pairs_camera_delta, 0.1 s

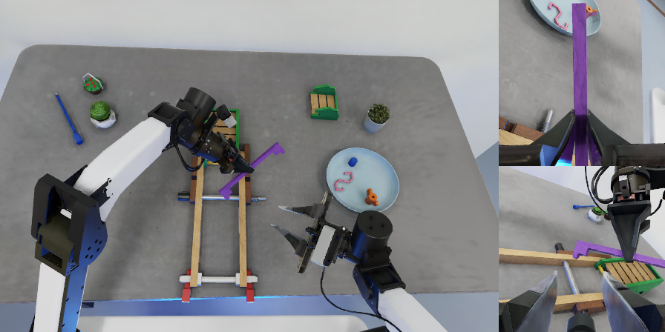R 65 106 726, -87 -33 36, 37 -93 5, 35. L -4 5 791, 76 44 49, 28 46 -85, 10. Camera 842, 8 -48 -88

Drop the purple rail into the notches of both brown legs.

R: position x=+0 y=+0 z=+0 grip=-1 | L: position x=-17 y=+4 z=+14 rotation rx=+4.8 ry=-4.5 rz=+9.2 grip=-10
